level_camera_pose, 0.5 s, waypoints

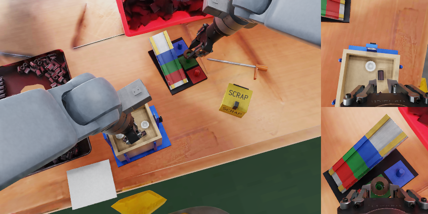R 98 776 484, -42 91 6, 15 0 99, 35. L -61 713 196, 18 98 10, 50 -1 -87, 21. Camera 837, 0 94 35, 100 0 0
R524694371458591506515500599035 L485678299518598510550499413021

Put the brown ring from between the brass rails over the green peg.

R525698371458591506514500599000 L484678299518598510550499413022
